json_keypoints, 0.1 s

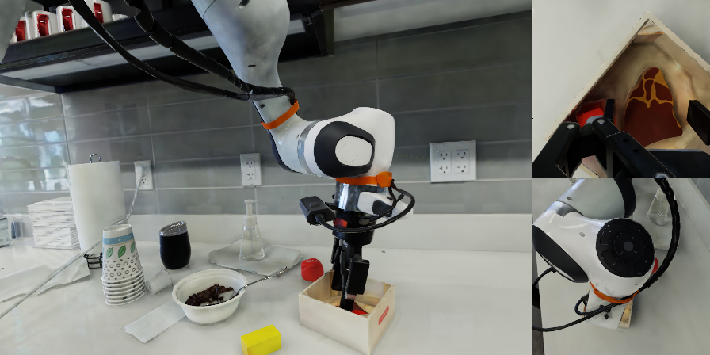R 474 -196 46, -12 18 -98, 90 43 -3, 65. Camera -17 -312 333, 88 46 -11, 46 -89 -7
{"arm": {"points": [488.6, -217.6, 163.6, 435.9, -214.6, 47.7, 512.5, -178.0, 45.0]}}

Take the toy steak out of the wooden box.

{"arm": {"points": [489.8, -217.9, 145.1, 440.8, -213.6, 27.7, 516.8, -176.7, 27.8]}}
